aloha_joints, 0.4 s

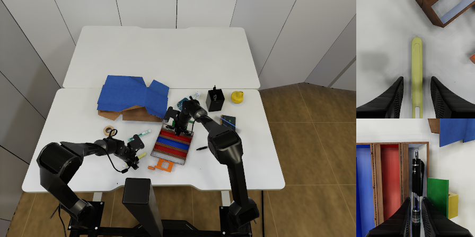R joints 26 132 -101 13 56 -54, 412 -52 39, 5 24 -97, 96 -28 -2, 12. L joints -29 98 -38 -14 21 36, 247 148 16, 15 -20 -97, -79 -61 0, 35. Camera -144 -48 997, 54 0 -84, 4 -100 3
[-0.507, 1.709, -0.667, -0.239, 0.374, 0.624, 0.35, 0.448, 2.296, -1.755, 0.224, 0.983, -0.944, 0.12]

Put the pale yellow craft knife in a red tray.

[-0.511, 1.726, -0.651, -0.246, 0.341, 0.634, 0.35, 0.439, 2.280, -1.759, 0.222, 0.996, -0.956, 0.22]
